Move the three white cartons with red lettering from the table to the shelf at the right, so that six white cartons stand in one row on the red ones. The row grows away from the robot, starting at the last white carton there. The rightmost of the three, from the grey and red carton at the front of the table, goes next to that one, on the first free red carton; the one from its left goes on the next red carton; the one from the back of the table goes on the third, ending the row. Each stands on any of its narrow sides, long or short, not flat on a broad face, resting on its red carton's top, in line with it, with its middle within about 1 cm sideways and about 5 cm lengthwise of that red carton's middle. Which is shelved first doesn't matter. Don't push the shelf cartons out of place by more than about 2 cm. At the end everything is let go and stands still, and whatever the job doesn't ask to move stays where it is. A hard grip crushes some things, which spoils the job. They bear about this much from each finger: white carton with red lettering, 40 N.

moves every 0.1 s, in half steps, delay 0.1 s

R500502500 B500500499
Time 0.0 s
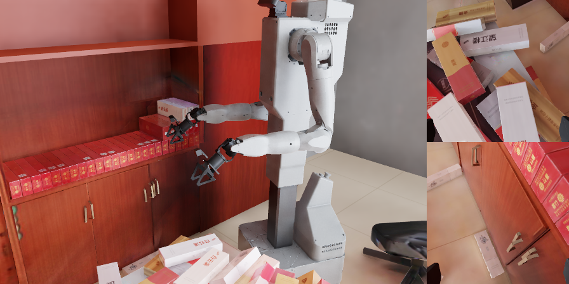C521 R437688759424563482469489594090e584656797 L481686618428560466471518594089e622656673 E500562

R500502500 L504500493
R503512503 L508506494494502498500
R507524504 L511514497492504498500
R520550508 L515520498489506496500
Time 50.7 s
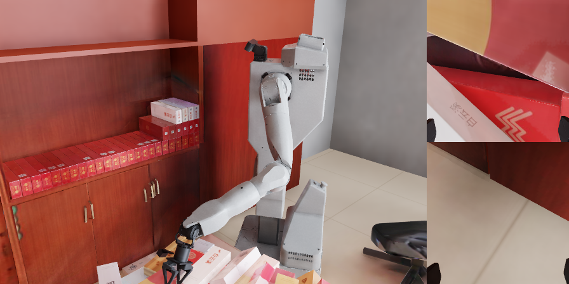C521 R536851840428567519526500597090e587709807 L462762546472586457546552572088e567683621 E500562

Re521506492 L539518535
Re521506492 L539516535
Re521506492 L537514536
Re521506492 L533498528501498498500
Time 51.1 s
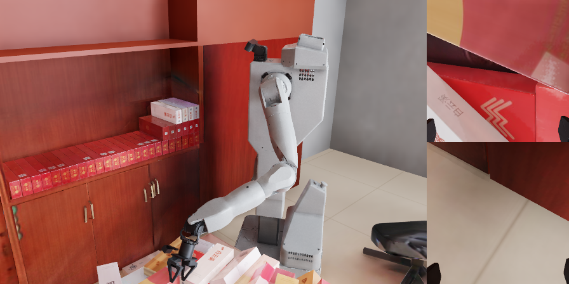C521 R536851840428567519526500597090e587709807 L466761551471585457546552572088e575684622 E500562

Re521506492 L527482522499498498500
Re521506492 L522472521496500501500
Re521506492 L518464522493502504500
Re521506492 L529472538491502505500
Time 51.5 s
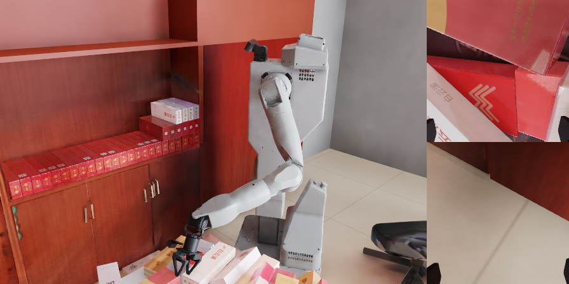C521 R536851840428567519526500597090e587709807 L470757557472585456545552572088e583684622 E500562

Re521506492 L542486555491502505500
Re521506492 L537502544
Re521506492 L542516548496500501500
Re521506492 L545510552492500502500
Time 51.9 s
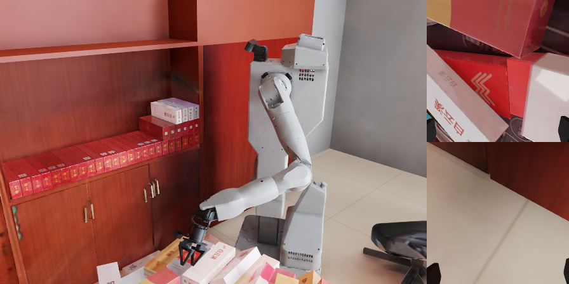C521 R536851840428567519526500597090e587709807 L476753564469582452543558569088e593685626 E500562

Re521506492 L540502562493502504500
Re521506492 L548510561495500504500e560528560
Re521506492 L548508561493500504500e558530569
Re521506492 L550514567495500504500
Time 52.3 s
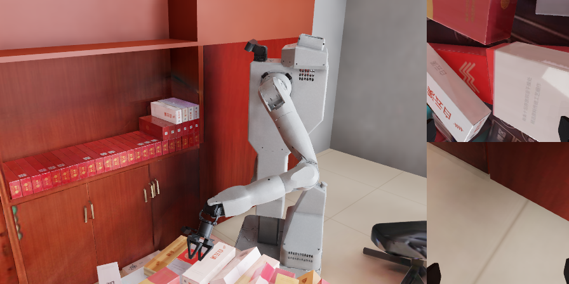C521 R536851840428567519526500597090e587709807 L483752574466578447542563566088e603687633 E500562

Re521506492 L546508568495500505500
Re521506492 L550506561491500505500e557518571
Re521506492 L546504560491500505500e551522579
Re521506492 L547510566495500504500
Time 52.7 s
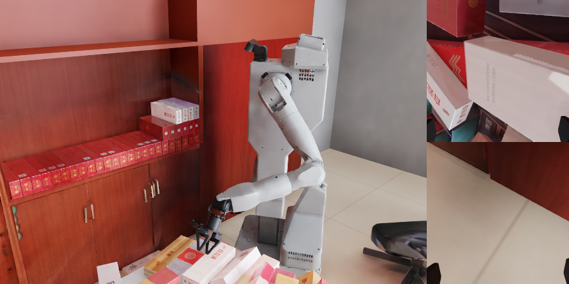C521 R536851840428567519526500597090e587709807 L491753586464574443540568562088e613691645 E500562

Re521506492 L547508566495500505500
Re521506492 L546506560493500504500e547514587
Re521506492 L549506559493500504500e543516602
Re521506492 L550508567495498505500
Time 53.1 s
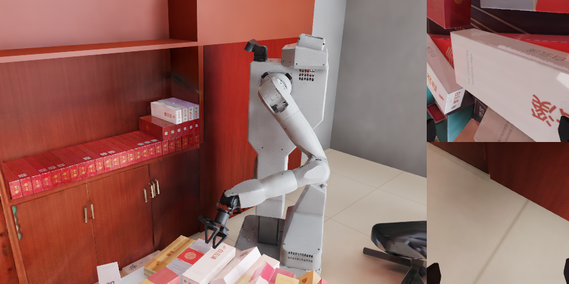C521 R536851840428567519526500597090e587709807 L498753596461569439538572558088e621692658 E500562

Re521506492 L546506568495500505500
Re521506492 L543506567493500504500e540496586
Re521506492 L551504558492500502500e543492588
Re521506492 L546504556493498504500
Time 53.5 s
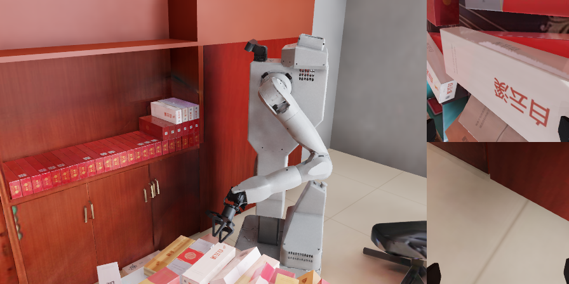C521 R536851840428567519526500597090e587709807 L505753609459566437535575555088e629693674 E500562

Re521506492 L543508559495500505500
Re521506492 L537506550
Re521506492 L533502539496500501500
Re521506492 L523500523
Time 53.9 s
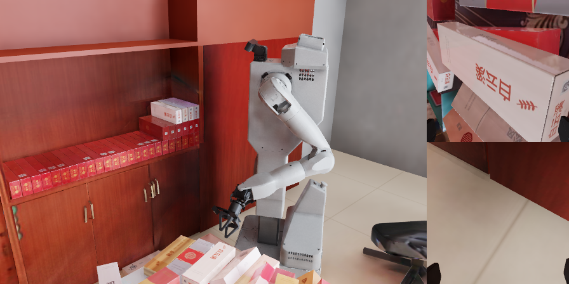C521 R536851840428567519526500597090e587709807 L513754621457561434532579552088e636690688 E500562

Re521506492 L517500518496500501500
Re521506492 L514500519497500503500
Re521506492 L515500519e519488501
Re521506492 L515504519498502501500e519488495
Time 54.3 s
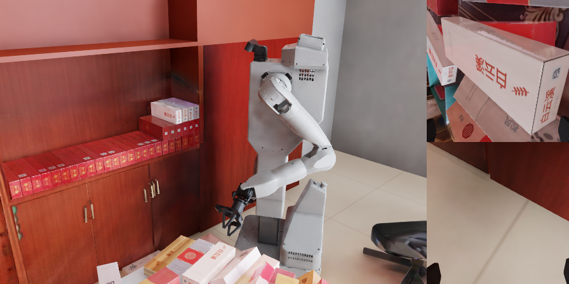C521 R536851840428567519526500597090e587709807 L516753624457559431531581550088e638688692 E500562

Re521506492 L512504513
Re521506492 L510500506
Re521506492 L509498510496500501500
Re521506492 L509498512
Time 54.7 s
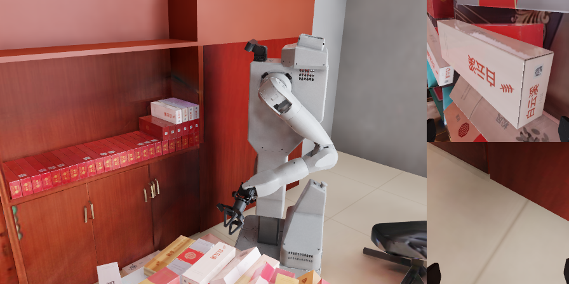C521 R536851840428567519526500597090e587709807 L518753627456558432531581549088e641686693 E500562

Re521506492 L508502508e511494493
Re523506492 L505502505e508496485
Re521506492
Re521506492
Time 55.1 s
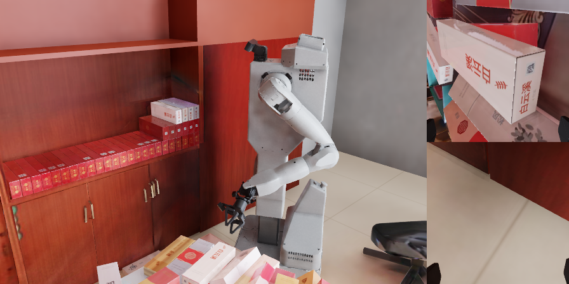C521 R536851840428567519526500597090e587709807 L519754629456558431531582549088e642685693 E500562

Re521506492
Re521506492
Re521506492
Re521506492
Re521506492
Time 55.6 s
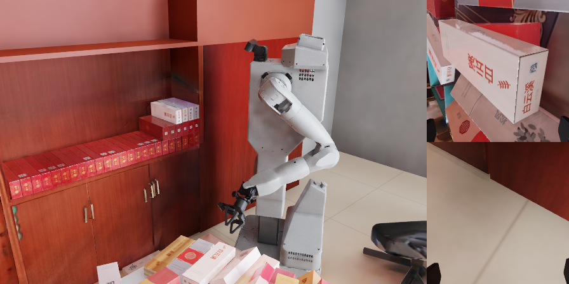C521 R536851840428567519526500597090e587709807 L519753629456557431531582548088e642685692 E500562

Re521506492
L500506500
L499508498
Re521506492 L496516493499500502500
Re521506492 L492524488
Re521506492 L491540482499500502500
Re521506492 L483548482497500503500
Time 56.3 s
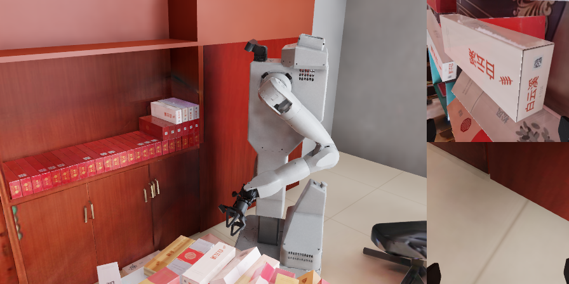C521 R536851840428567519526500597090e587709807 L520755626456556430530583547088e641685692 E500562

Re521506492 L478552479495500504500e469528477
Re521506492 L477554475495500505500e469526469
Re523506492 L477548469495502504500
Re521506492 L478544473497502503500
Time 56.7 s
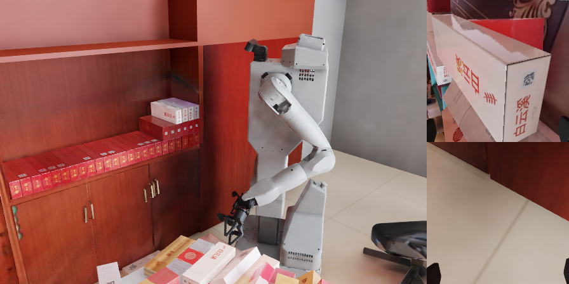C521 R536851840428567519526500597090e587709807 L517764621454552428528586544088e636689689 E500562

Re521506492 L475532476497500505500
Re521506492 L476526480497500503500
Re521506492 L475518476495500504500e476516467
Re521506492 L474516474495500504500e477514463
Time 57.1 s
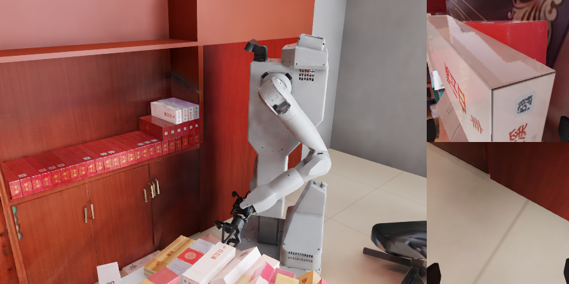C521 R536851840428567519526500597090e587709807 L514770616453549426525587541088e631693687 E500562

Re521506492 L477514469495502504500
Re521506492 L476516473495502504500
Re521506492 L477516477495500504500
Re521506492 L475516478495500504500
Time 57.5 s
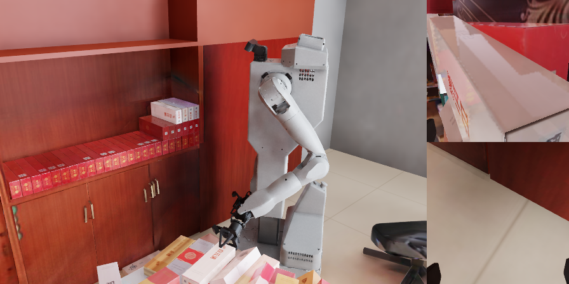C521 R536851840428567519526500597090e587709807 L511772609452544424524590537088e627695681 E500562

Re521506492 L476506482493500506494e480512479
Re521506492 L482500486493500506494e486508479
Re521506492 L491486490489502507487
Re521506492 L496474499486502508487
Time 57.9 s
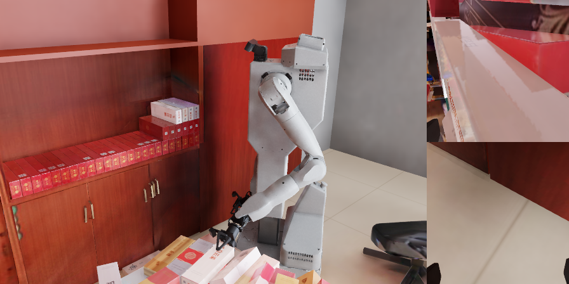C521 R536851840428567519526500597090e587709807 L507772606451540423521592534080e623697679 E500562

Re521506492 L501468502484500511487
Re521506492 L496460501482500511487
Re521506492 L494460500484500511487e507498496
Re521506492 L496466499488502508487e508498490
